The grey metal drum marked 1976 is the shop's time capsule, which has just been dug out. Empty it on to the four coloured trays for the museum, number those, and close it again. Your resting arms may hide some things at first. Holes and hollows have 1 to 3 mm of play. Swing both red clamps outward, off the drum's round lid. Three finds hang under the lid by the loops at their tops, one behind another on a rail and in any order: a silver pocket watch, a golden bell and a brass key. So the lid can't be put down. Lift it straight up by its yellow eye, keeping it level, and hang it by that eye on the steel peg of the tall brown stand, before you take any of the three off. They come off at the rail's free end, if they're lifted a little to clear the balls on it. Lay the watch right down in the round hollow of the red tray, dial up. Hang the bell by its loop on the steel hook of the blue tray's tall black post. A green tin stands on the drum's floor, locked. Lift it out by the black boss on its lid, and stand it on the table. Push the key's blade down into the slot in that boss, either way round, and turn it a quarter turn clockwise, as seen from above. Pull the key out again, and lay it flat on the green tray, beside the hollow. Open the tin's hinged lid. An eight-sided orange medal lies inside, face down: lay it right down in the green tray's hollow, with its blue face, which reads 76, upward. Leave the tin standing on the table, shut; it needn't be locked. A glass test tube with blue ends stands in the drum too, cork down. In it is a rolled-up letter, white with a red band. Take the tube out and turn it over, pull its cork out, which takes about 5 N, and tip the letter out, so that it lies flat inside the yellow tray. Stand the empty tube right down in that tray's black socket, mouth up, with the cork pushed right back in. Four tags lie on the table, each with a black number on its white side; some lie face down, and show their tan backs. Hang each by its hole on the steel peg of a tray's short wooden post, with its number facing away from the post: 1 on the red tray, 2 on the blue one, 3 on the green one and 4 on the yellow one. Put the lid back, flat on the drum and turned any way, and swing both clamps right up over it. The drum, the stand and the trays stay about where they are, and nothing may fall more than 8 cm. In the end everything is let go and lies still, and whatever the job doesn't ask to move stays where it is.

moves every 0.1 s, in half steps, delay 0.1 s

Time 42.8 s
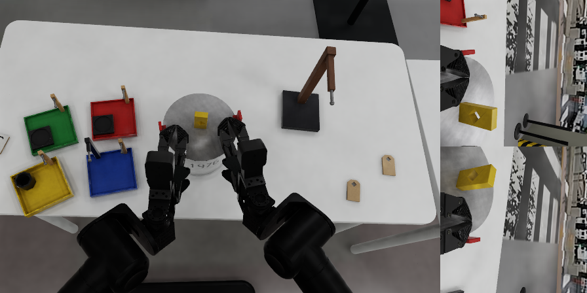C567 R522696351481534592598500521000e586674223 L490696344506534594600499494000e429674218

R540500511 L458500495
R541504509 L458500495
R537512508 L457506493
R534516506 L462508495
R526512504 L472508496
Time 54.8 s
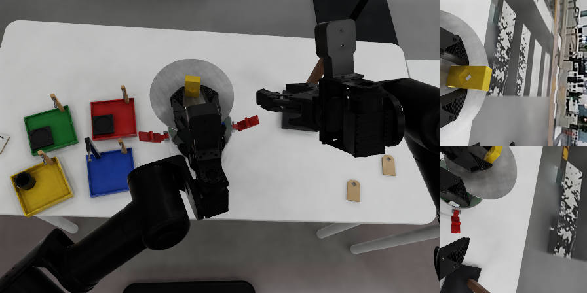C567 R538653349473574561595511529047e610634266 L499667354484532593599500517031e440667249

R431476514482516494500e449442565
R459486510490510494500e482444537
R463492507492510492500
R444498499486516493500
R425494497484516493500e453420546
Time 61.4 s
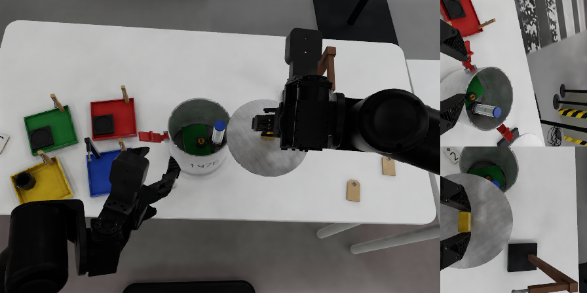C567 R542666332502592539600500494030e616595270 L484683322525557579593508465045e405661225

R531534450 L490566494485520508500
R541528474 L492566494485520508500
R556522493e532500462 L492572492485524506500
R555520499e527498465 L490566492487522505500
R554508518 L490566492487520507500
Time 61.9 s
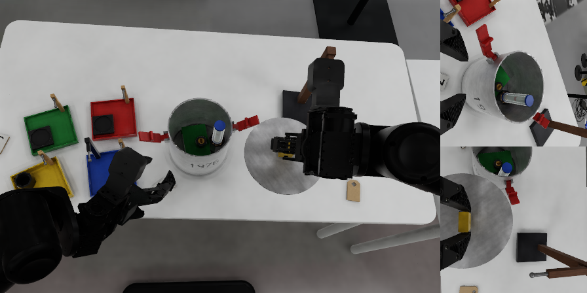C567 R553672326502592539600500495030e624598262 L483700320537567564584506445045e398655227

R553502533 L494572491485524506500
R550498538 L494566491485520506500
R549498536 L490566494487520507500
R554500539 L493572489485524506500
R552500537 L491570490485520506500
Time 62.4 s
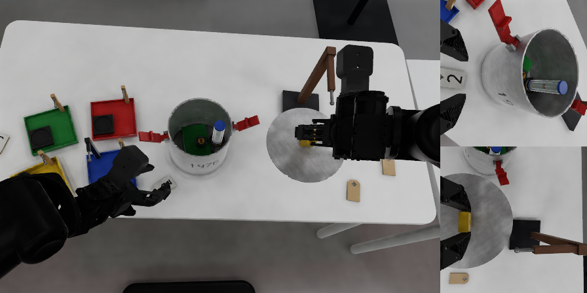C567 R566672334502592538600500495030e626597258 L482716319546575548570503429045e396651232

R543498535 L493564496493510504500
R536498531499502502490 L497558497496504501500
R531500528 L499556488494504501500
R523500521 L500546490
R513500513 L501530494
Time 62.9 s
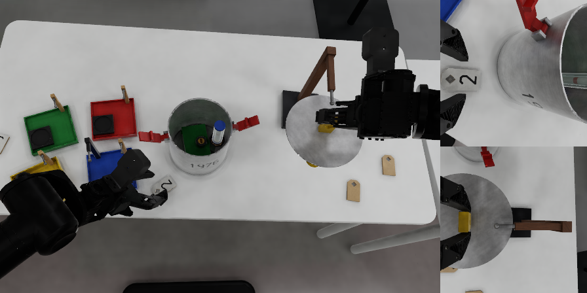C567 R576672342502592538600500494030e626596258 L480730319547578541565501424045e398652235

R506500515 L501514494
R500502518 L501506494
R500502516 L501504494
R501502514 L501504494
R501502512 L501504494
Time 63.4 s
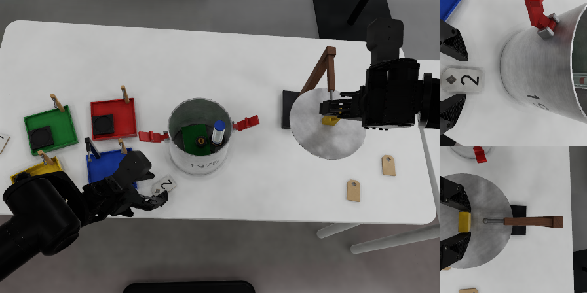C567 R578671347502592538600500494030e625596260 L480732319547578540564501424045e398652235

R501504512 L501504494
R501504512e493508512 L501502496
R499504506e494510508
R496504501
R495504497
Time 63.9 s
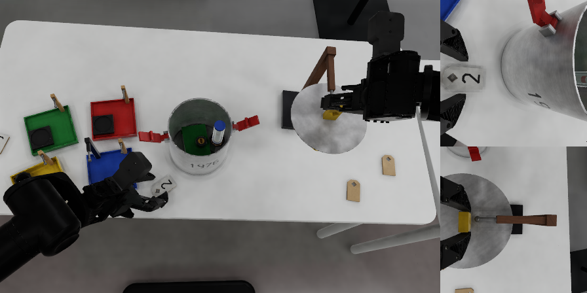C567 R579671350502592538600500494030e624596262 L481732318547579540564500423045e398652235

R497504497
R497504497
R497502497
R498502499
hold
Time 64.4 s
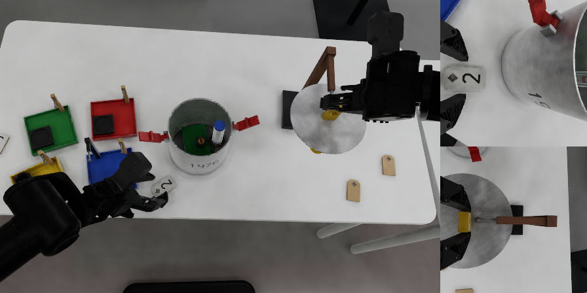C567 R578672350502592538600500494030e623596262 L481732318547579540564500423045e398652235

hold
hold
hold
hold
hold
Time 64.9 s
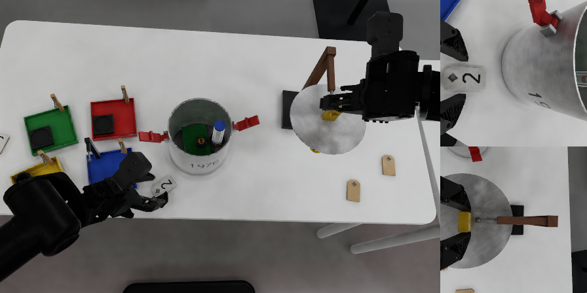C567 R578672349502593538600500494030e623596262 L481732318547579540564500423045e398652235

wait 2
R497500505
R494500510498502499490
R496500509
R502500510
R505500513
R503500512
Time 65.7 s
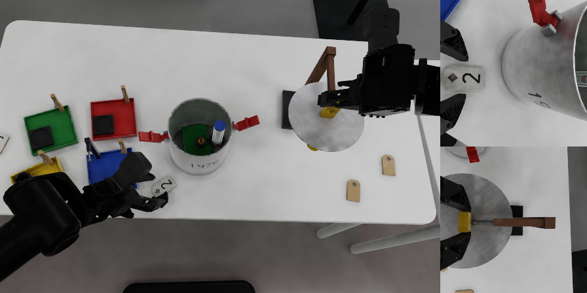C567 R577672352503593537600500493030e621596265 L481732318547579540564500423045e398652235

R503500512
R503500512
R502500510
R503502512
R503502514
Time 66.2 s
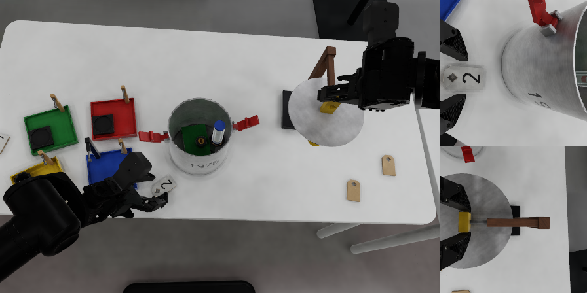C567 R578672354502593537600500493030e620596267 L481732318547579540564500423045e398652235

R502502510
R502502510
R503502512
R504502509
R504502509
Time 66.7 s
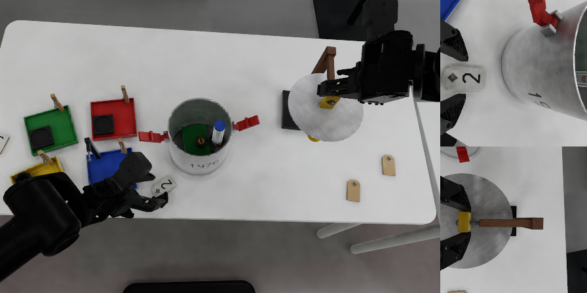C567 R578671357502593537600500493030e618595269 L481732318547579540564500423045e398652235

R503504512
R502502510
R503502503
hold
hold
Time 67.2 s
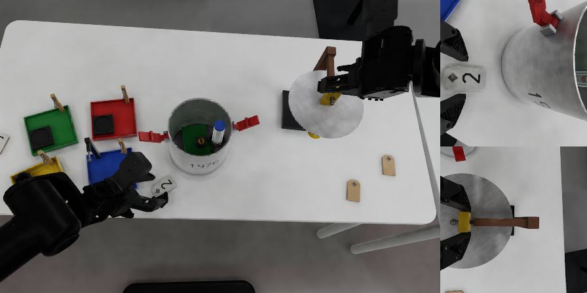C567 R578672359503593537600500493030e616595270 L481732318547579540564500423045e399653235

hold
R502510501498502500490 L507518504500502500500
R503516503494504501490 L512534507500504500500
R502512501 L509534504
R502506500 L501526504
R501506496498500500519 L500514502500500500460
R501506496498500500519 L500504500500500500460
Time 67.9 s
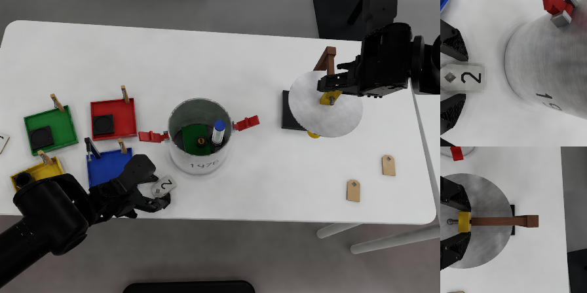C567 R578673360503594535600500491030e615595271 L482739319548579539563500422041e401654236

R501504496500500500517 L500500502500500500463
R501504496500500500509 L500500502500500500465
R502486491 L500500502500500500465
R501472487 L500500502500500500465
R498466490
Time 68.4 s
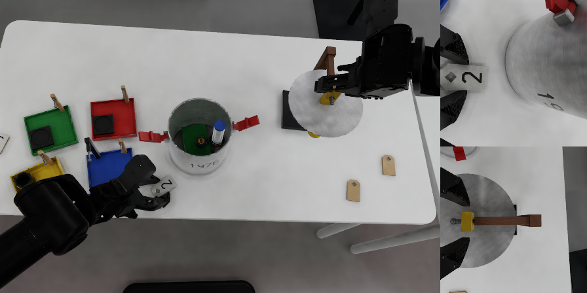C567 R578672359503594534600500491047e616595271 L482739319548579539563500422035e401655236

R499476496
R499480496
R501480494
R499480496
R499482496
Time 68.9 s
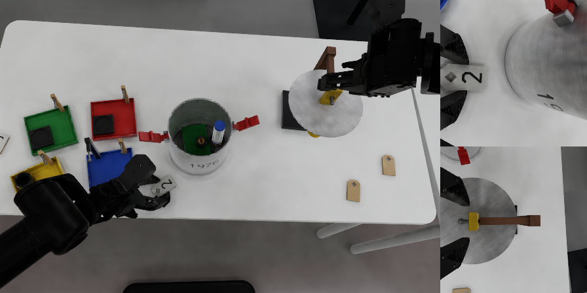C567 R578667357503594535600501491047e617593269 L482739319548579539563500422035e401655236

R499482494
R501480496
R501482496
R500488498
R500494500
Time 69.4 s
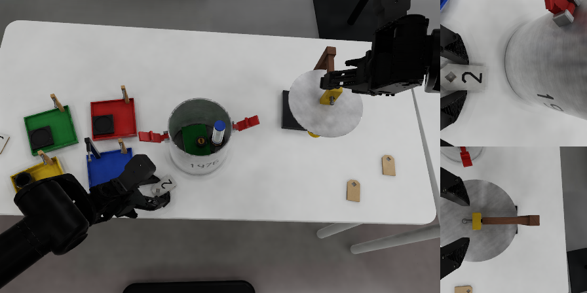C567 R578664356503594535600501491047e618592268 L482739319548579539563500422035e401655236

R500496500
R500496500
R500496500
R500496502
R500496502
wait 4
R518514479496500499500 L500474500
R536528459494502499500 L500450500
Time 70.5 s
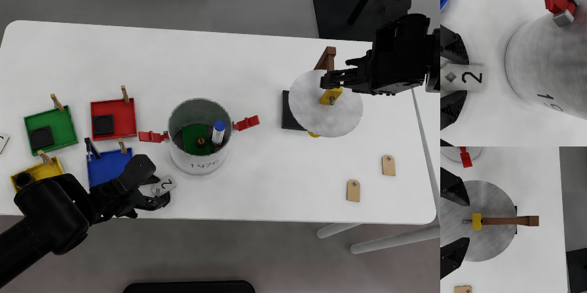C567 R579663355503594535600501491047e618592267 L482739318548579538563500422035e401654237

R544536449492502502500 L500432508
R527528465494502501500 L500452508
R527528465494502501500 L487476505506506507490
R533534455492502500500 L472490496506514515490
R543540447492502500500 L470490493506516517490
